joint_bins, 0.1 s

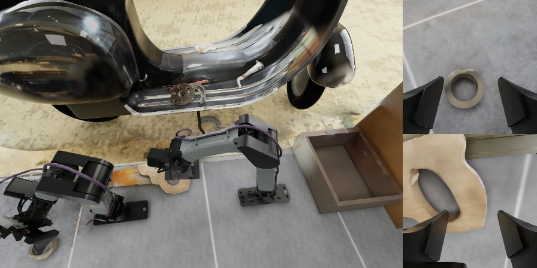R joints 75 106 70 -52 18 79, 107 33 255, 30 -4 -95, -9 -100 1, 79. L joints 76 73 24 -2 -63 -51, -79 547 295, -80 48 -35, 50 86 5, 86. Camera -199 -3 1023, 55 -7 -83, -12 -99 0

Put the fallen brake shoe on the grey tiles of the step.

124 118 124 125 129 125 235 128 121 137 113 128 129 255
